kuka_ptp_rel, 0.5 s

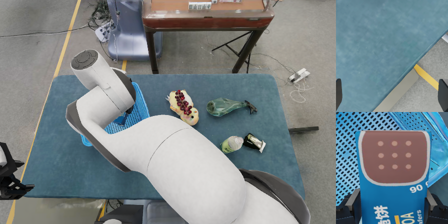R joints 29 29 14 -88 -6 117 17, 525 205 232, 0 2 -100, -31 -95 -2, 50. L joints 24 -40 15 -152 11 112 35, 253 471 309, 0 0 -100, -75 -66 0, 85. Camera 271 -22 872, 36 4 -93, 3 -100 -3

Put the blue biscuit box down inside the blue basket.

R: PTP_REL {A1 -1.57, A2 12.04, A3 2.34, A4 1.58, A5 -5.62, A6 12.49, A7 -24.19}
R: GRIP(49.9)
